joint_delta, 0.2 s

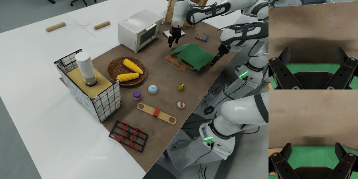R joints 13 47 21 -68 -9 104 37, 620 -18 35, -16 1 -99, -7 -100 0, 88. L joints -48 -12 -9 -141 -4 129 132, 263 3 85, 1 -1 -100, 7 100 -1, 88. Camera 241 956 716, 35 -45 -82, -73 -68 6

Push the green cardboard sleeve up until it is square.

R494494499444502545504500 L506546503494509545505500
